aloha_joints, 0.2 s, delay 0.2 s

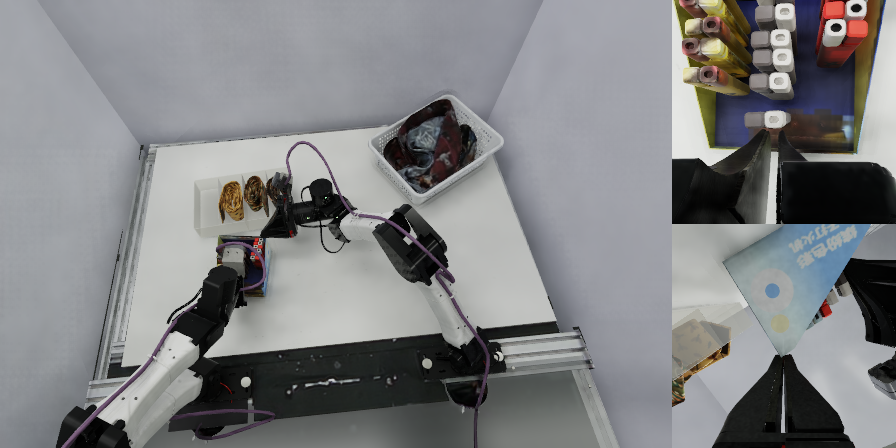R joints 38 133 85 40 -53 23, 355 158 106, -4 99 -10, -87 2 50, 0. L joints -28 47 17 -10 -19 -11, 235 238 59, 79 -5 -62, -12 -99 -7, 7. Camera -128 -1 987, 48 -3 -87, -9 -100 -2
[-0.488, 0.825, 0.292, -0.176, -0.330, -0.185, 0.07, 0.667, 2.329, 1.484, 0.693, -0.934, 0.396, 0.00]

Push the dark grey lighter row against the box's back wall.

[-0.496, 0.852, 0.284, -0.177, -0.320, -0.176, 0.06, 0.668, 2.332, 1.472, 0.652, -0.932, 0.387, 0.00]
